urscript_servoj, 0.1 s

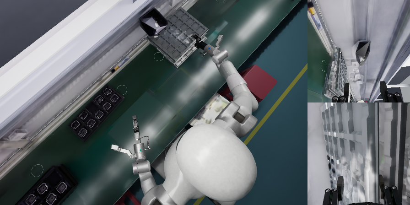R joints -8 46 17 -61 128 19 -6, 463 -656 98, 89 -21 -41, -41 1 -91, 52. L joints 38 21 13 -127 -97 15 -5, 336 53 235, 80 -60 0, 0 0 100, 47. Camera 169 75 1142, 17 -18 -97, -72 -69 0
servoj([-0.1370, 0.7962, 0.2927, -1.0617, 2.2398, 0.3377, -0.1087]) # right
rq_move(67) # right
servoj([0.6571, 0.3699, 0.2304, -2.2117, -1.6956, 0.2573, -0.0940]) # left
rq_move(84) # left

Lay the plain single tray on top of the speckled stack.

servoj([-0.0862, 0.8306, 0.2777, -1.1007, 2.2363, 0.3140, -0.3276]) # right
rq_move(64) # right
rq_move(82) # left
